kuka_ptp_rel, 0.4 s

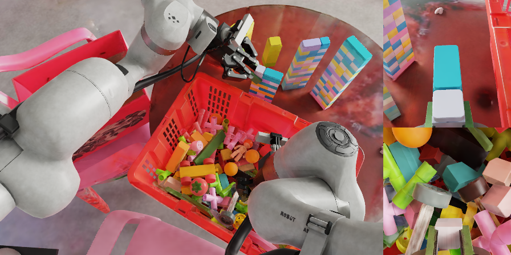R joints 25 -13 24 -163 45 150 15, 230 -178 104, -13 26 -96, -7 -96 -26, 23. L joints -55 65 34 -54 -96 103 109, 542 -194 175, -33 -80 -49, -93 37 1, 24. Camera 102 -74 878, 37 6 -93, 6 -100 -4

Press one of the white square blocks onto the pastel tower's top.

R: PTP_REL {A1 -0.12, A2 -0.01, A3 0.04, A4 0.05, A5 -0.10, A6 -0.08, A7 0.03}
R: GRIP(0.4)
L: GRIP(0.0)
